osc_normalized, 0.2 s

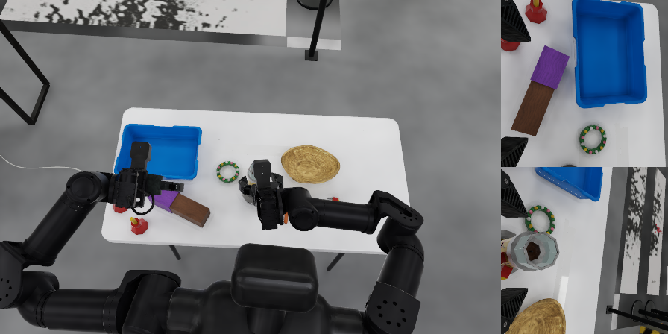R 455 37 239, 68 17 -71, 24 -97 -1, 86. L 377 342 287, 37 -1 -93, -2 -100 0, 108. Camera -26 35 1298, 44 3 -90, 9 -100 1

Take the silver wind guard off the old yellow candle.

[0.024, 0.014, -0.024, 0.000, 0.000, 0.000, -0.58, 0.000, 0.000, 0.000, 0.000, 0.000, 0.000, -1.00]
